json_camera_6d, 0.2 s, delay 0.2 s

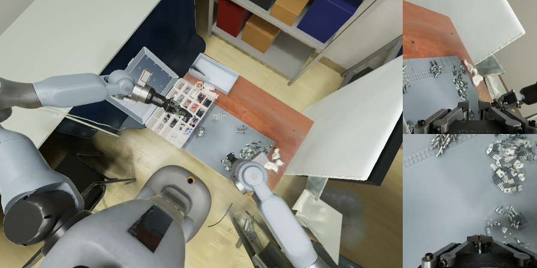R 135 118 817, -9 -5 99, 58 81 9, 4. L -48 -81 729, 87 40 29, 8 47 -88, 13. Camera 896, -1 -18 -98
{"right": {"position": [0.135, 0.118, 0.817], "rotation": [0.810, -0.585, 0.039, 0.580, 0.809, 0.094], "gripper": 0.004}, "left": {"position": [-0.048, -0.081, 0.729], "rotation": [0.483, -0.789, -0.380, 0.076, 0.470, -0.879], "gripper": 0.013}}

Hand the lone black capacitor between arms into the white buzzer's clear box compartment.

{"right": {"position": [0.123, 0.085, 0.774], "rotation": [0.719, -0.694, -0.040, 0.659, 0.663, 0.355], "gripper": 0.000}, "left": {"position": [-0.029, -0.060, 0.734], "rotation": [0.488, -0.788, -0.376, 0.074, 0.466, -0.881], "gripper": 0.012}}
